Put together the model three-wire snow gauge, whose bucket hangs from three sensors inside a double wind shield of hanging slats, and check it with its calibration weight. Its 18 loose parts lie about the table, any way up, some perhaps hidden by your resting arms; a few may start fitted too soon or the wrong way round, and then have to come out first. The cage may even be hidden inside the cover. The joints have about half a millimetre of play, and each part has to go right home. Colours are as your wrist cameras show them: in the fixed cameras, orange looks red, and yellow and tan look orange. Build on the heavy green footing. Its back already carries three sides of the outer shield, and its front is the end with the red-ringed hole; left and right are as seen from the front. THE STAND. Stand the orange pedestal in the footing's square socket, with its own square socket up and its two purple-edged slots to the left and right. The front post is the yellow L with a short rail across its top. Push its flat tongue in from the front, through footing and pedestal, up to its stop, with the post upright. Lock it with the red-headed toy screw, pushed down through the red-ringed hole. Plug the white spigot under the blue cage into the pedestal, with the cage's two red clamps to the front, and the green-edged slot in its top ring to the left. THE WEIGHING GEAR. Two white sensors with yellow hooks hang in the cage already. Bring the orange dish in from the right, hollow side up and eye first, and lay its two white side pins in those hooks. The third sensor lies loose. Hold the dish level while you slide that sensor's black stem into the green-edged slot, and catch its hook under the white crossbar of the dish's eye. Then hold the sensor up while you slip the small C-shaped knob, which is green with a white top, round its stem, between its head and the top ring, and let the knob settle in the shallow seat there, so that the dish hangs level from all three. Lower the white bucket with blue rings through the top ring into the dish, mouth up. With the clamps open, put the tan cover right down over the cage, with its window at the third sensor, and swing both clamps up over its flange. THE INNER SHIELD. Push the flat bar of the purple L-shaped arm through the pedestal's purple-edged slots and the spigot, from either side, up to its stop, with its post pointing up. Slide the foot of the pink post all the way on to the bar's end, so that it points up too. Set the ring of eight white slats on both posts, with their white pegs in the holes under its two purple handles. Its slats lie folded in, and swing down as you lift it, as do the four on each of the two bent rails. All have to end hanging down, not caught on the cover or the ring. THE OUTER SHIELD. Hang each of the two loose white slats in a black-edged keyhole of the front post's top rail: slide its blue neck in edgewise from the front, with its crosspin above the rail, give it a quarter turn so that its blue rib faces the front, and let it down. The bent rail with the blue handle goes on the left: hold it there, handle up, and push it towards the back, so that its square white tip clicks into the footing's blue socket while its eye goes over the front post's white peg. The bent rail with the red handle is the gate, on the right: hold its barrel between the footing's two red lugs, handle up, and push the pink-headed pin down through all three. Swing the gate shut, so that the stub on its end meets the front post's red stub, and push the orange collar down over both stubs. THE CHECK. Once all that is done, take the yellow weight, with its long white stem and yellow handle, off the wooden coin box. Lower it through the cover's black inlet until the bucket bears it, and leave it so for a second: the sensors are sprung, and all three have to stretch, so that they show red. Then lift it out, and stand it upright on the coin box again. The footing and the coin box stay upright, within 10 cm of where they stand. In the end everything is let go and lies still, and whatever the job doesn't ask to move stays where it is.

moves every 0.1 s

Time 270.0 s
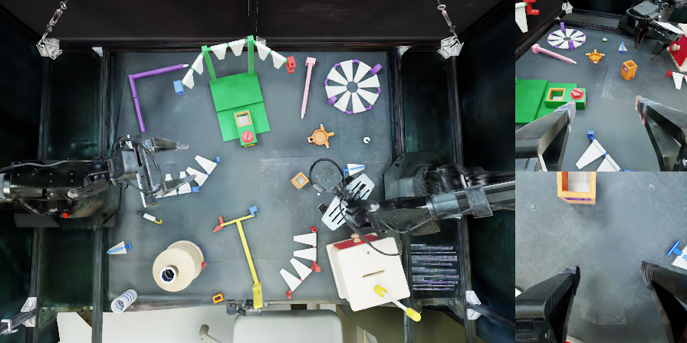C584 R549705256483595524570494572062 L464665274593528524527493404062

R495498502499501498495 L502498496499502501500
R491495505498502497495 L504496491498504502500
R485491506497503497500 L506493488498506502500
R482489506497503497500 L508488488498506502500
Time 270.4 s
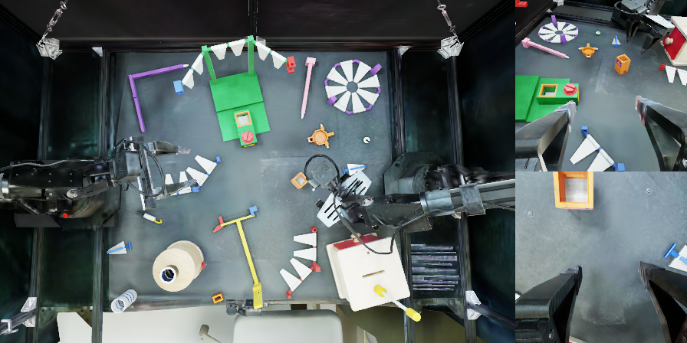C584 R547705258488597523571492570058 L464666271593533519522492403062

R481489505497503497500 L508487488499506502500
R483490505497503497500 L508486489499506501500
R482489505496502498495 L506487490499505501500
R481489505495502499495 L505487489499506502500
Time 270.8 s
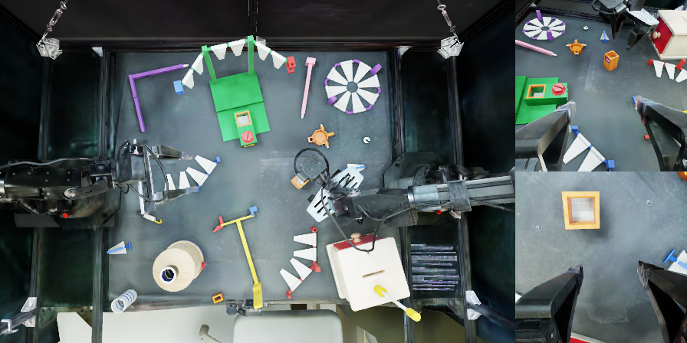C584 R543703260495598519573491568054 L465665267592537511516490402062

R481488506495501499500 L505486489499506502500
R481488506495501498500 L505486489499505502500
R481488506495502498500 L505485490499505502500
R483489505495502499500 L505485491500504502500
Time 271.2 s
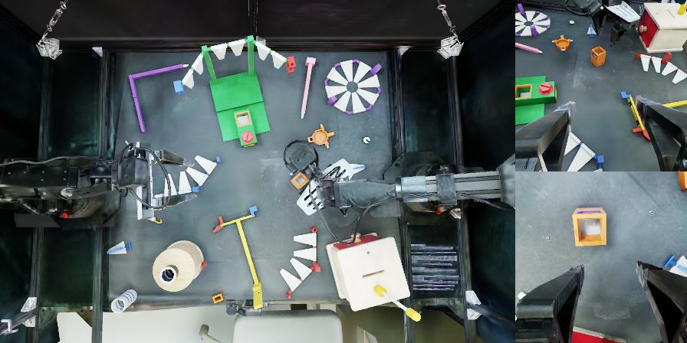C584 R539701262499599514573491567053 L466663263591541505510489401062

R483488505495501500495 L503485493500504502500
R482488506494500500495 L501485493501505503500
R480487507494500501500 L501485493501505503500
R480487508494500501500 L501485493500504503500
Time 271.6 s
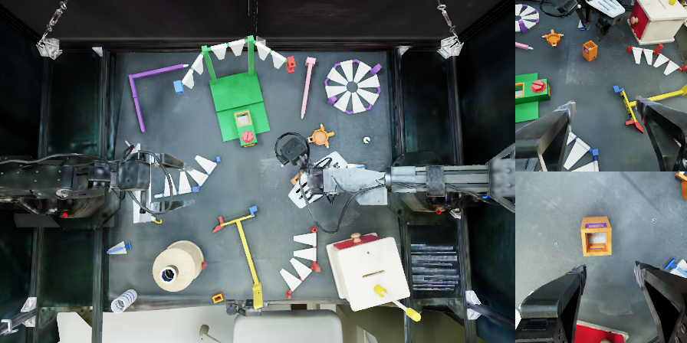C584 R534698265503600507574494567049 L466661260588547499505488401062

R481487507494500501500 L500485493500504504500
R483487506495500501500 L501485494501504503500
R487490503497500502500 L497484495501504504500
R490492501 L494482495501504506500
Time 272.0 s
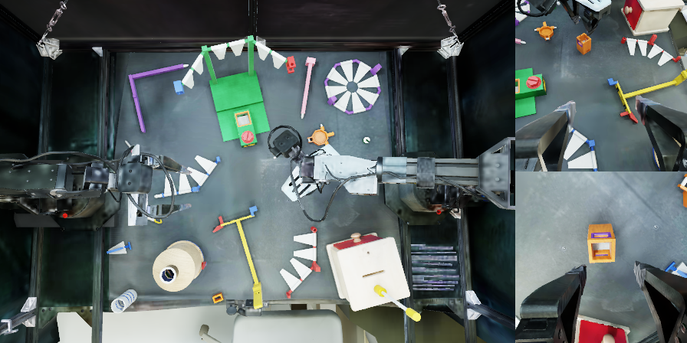C584 R531697267504600502574496567049 L464659258584554495501489401062

R492493500 L492480495501504508500
R493493500 L493483497502503506500
R494493500 L492483499502502506500
R495494500 L491484500502502506500
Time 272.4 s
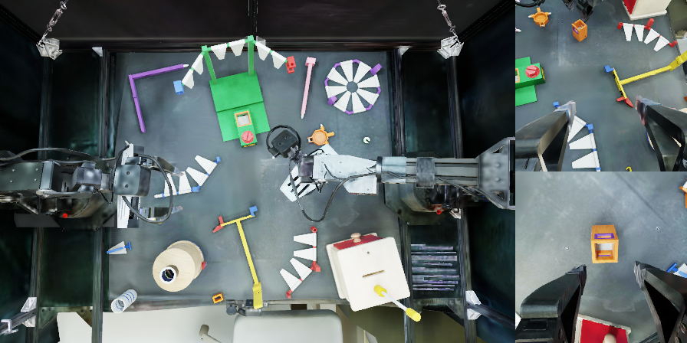C584 R530696266503600502574497567049 L461656257577563493499490401062

R497495500 L489482501502502506500
R498496501 L488482503502501506500
R499497500 L492485503502500505500
R499497500 L492485505502499504500
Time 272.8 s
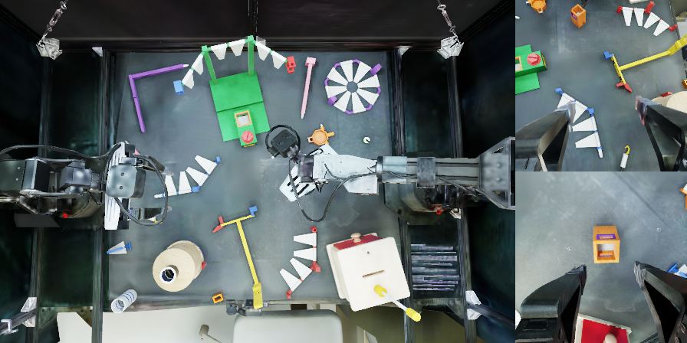C584 R529695266502600502574497567049 L456653257570571493498492400062

L491485506502498504500
L489484506502498505500
L489484506502498504500
L490485506502498504500
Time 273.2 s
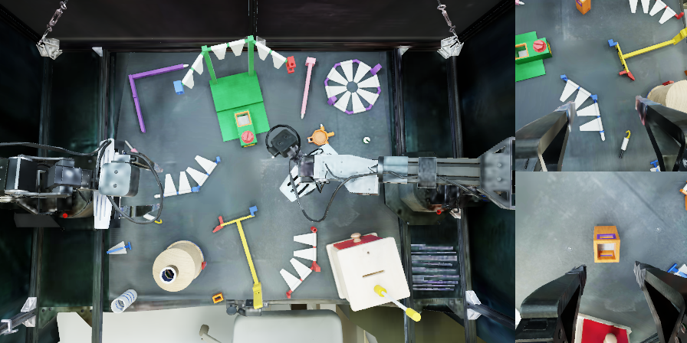C584 R529695266502600502574497567049 L452651259565576496500494400062

L492486506502499503500
L495488504
L496489504501498501500
L496488505502498501500
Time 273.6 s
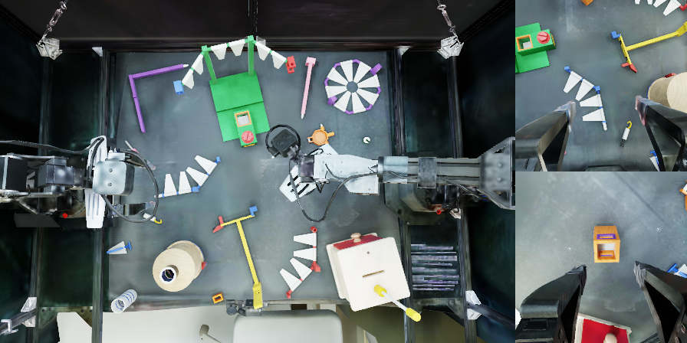C584 R529695266502600502574497567049 L449649259561579497501495400062

L495488505502498501500
L495489504501498501500
L496489503
L497489503501499500500
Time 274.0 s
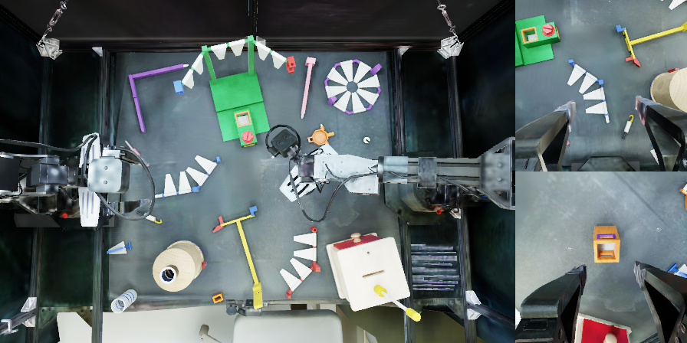C584 R529695266502600502574497567049 L446648261558581500504497400062

L497489503
L498490503501499500500
L498491503
L499491503500498500500
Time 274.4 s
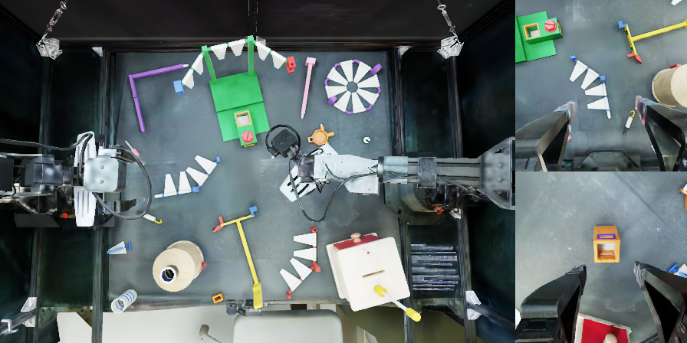C584 R529695266502600502574497567049 L445647261557582501504498400062

L498491503
L498491503501498500500
L499491504
L499491503501499500500
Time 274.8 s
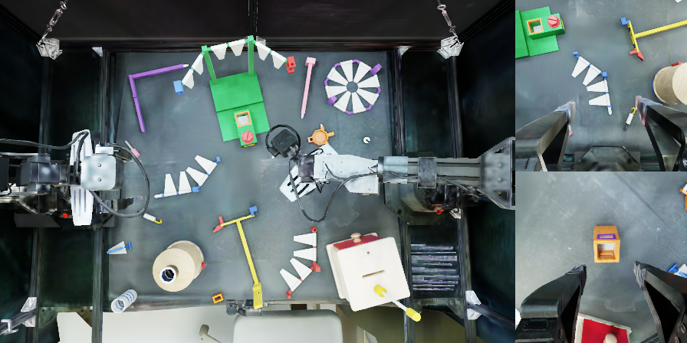C584 R529695266502600502574497567049 L443646262555584502506499400062

L499491503
L498490502501499500500
L498491503
L499491503
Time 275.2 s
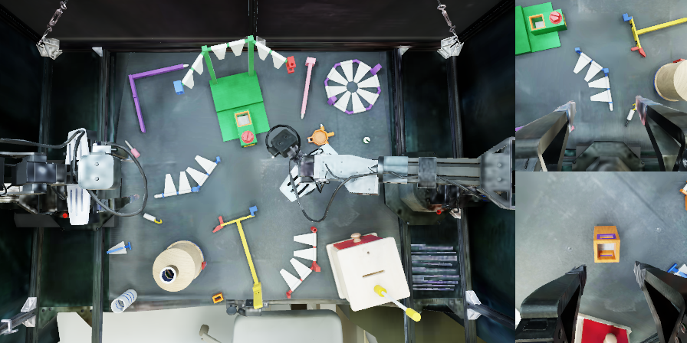C584 R529695266502600502574497567049 L442645263553585503507499400062

L500492501
L501493501
L502493501
L503494501
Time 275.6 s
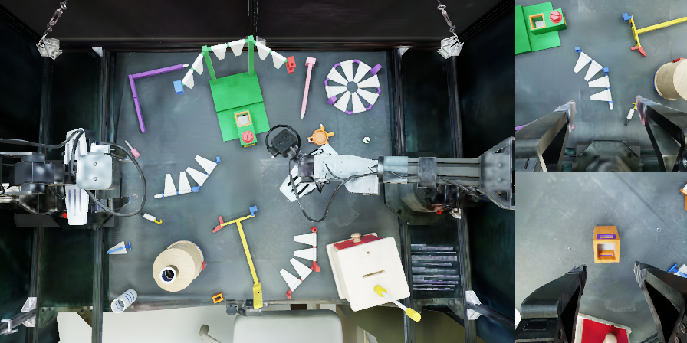C584 R529695266502600502574497567049 L441645263553585503507499400062

L503494501
L502495501
L501496501
L501498501
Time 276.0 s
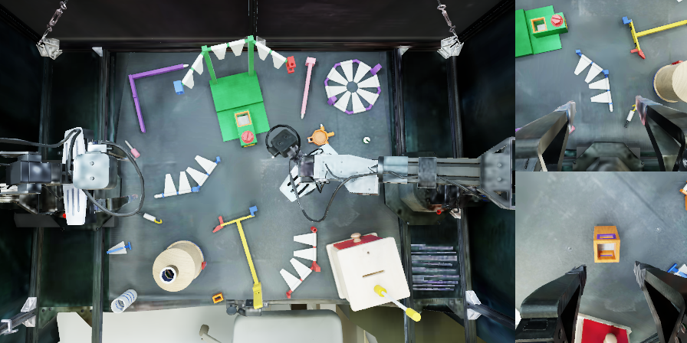C584 R529695266502600502574497567049 L442643263554584503507499400062

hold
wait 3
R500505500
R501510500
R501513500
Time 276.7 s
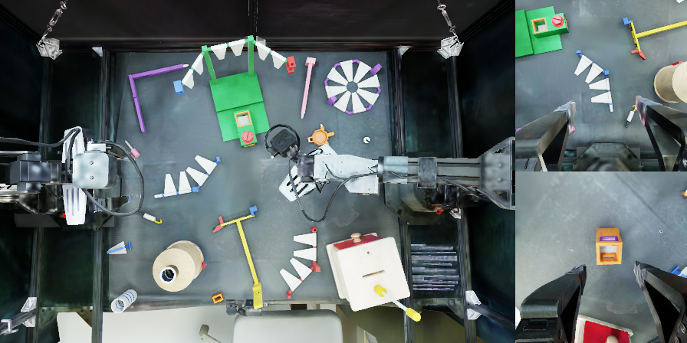C584 R528695267500600502574499567049 L442643263555584503507499400062

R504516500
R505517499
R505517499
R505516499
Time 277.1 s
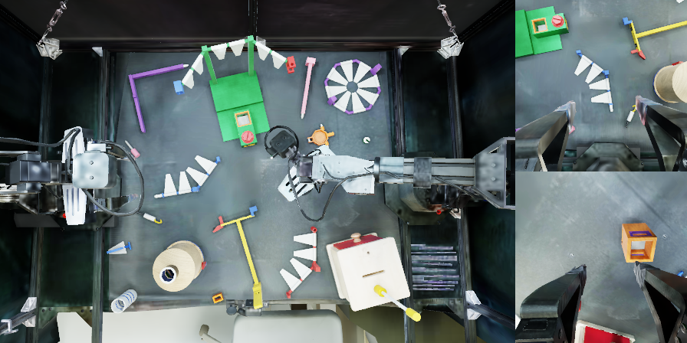C584 R528698267499600502574499567049 L442643263555584503507499400062

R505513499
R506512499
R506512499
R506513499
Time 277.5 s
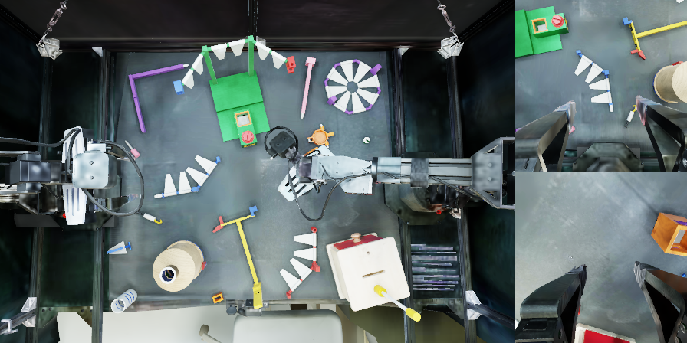C584 R528700267499600502574499567049 L442643263555584503507499400062

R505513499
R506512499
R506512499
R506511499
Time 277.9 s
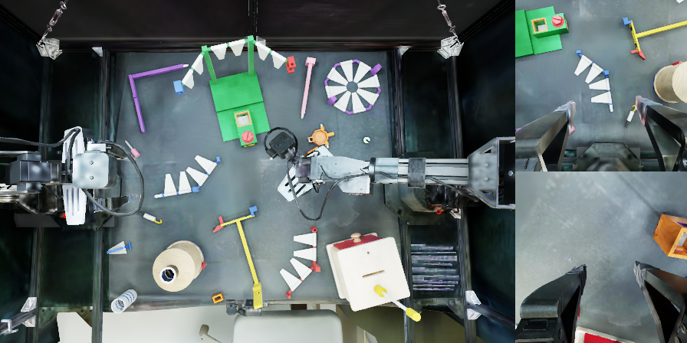C584 R528702267499600502574499567049 L442643263555584503507499400062

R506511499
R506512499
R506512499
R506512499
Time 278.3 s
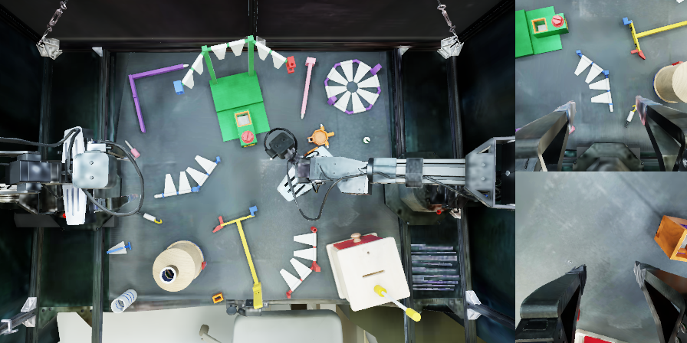C584 R528704267499600502574499567049 L442643263555584503507499400062

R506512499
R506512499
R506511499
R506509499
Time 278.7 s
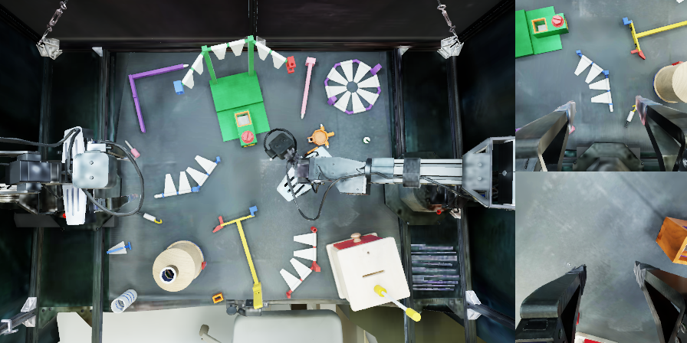C584 R528705267499600502574499567049 L442643263555584503507499400062

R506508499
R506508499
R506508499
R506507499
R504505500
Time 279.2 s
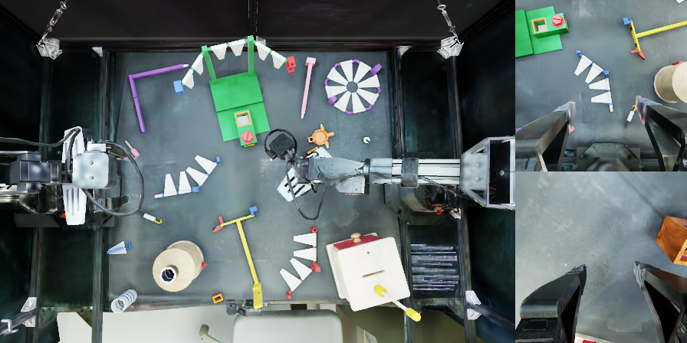C584 R528706267501600502574498567049 L442643263555584503507499400062

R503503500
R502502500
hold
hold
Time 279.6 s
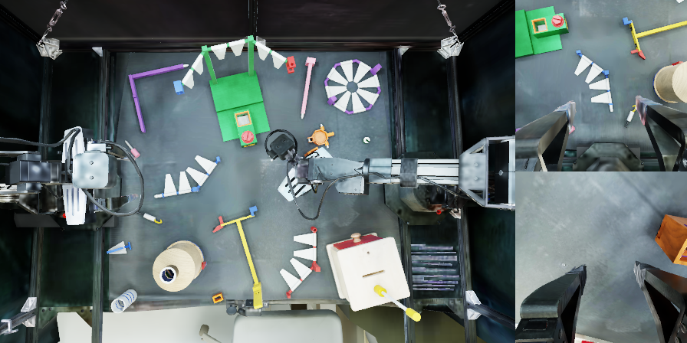C584 R529707266502600502574498567049 L442643263555584503507499400062

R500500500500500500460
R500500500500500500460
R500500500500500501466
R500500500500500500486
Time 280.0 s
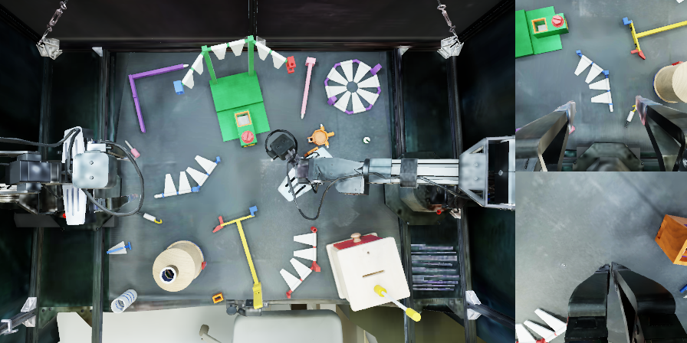C584 R529707266502600502574498567000 L442643263555584503507499400062

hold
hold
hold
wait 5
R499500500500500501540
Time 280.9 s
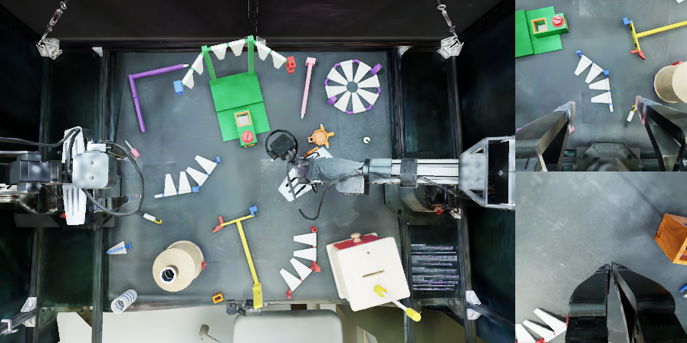C584 R529707266502600502574497567006 L442643263555584503507499400062

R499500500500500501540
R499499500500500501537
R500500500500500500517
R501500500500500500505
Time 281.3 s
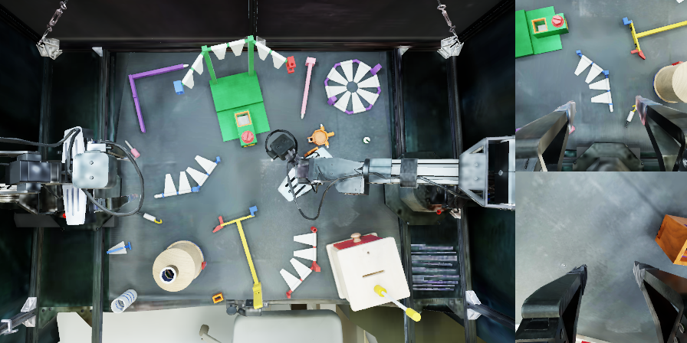C584 R529707266502600502574498567047 L442643263555584503507499400062

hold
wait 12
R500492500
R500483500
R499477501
